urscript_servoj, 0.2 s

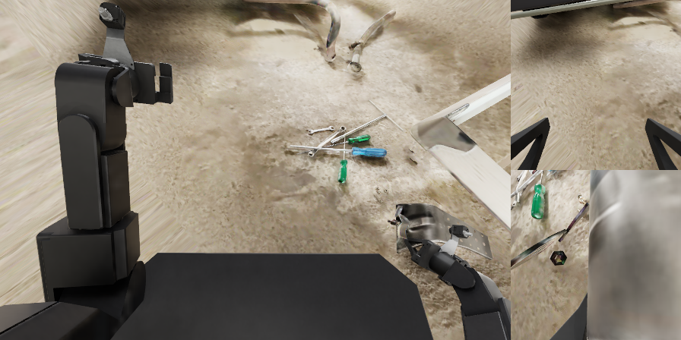R joints 16 15 -31 -65 -39 31 34, 359 -420 78, 67 16 -72, -26 -86 -44, 6. L joints 18 -10 1 112 4 -2 -73, 605 255 449, 83 6 -55, -1 -99 -13, 99. Torso joints 326. Base. Camera 220 27 755, 49 0 -87, 0 -100 0
servoj([0.2771, 0.2661, -0.5388, -1.1373, -0.6760, 0.5439, 0.5909]) # right
rq_move(239) # right
servoj([0.3079, -0.1763, 0.0160, 1.9626, 0.0764, -0.0435, -1.2814]) # left
rq_move(3) # left
set_torso([0.326])
set_base([0.000, 0.000, 0.0000])

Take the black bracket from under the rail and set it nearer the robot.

rq_move(255) # right
set_base([-0.005, 0.008, 0.0000])
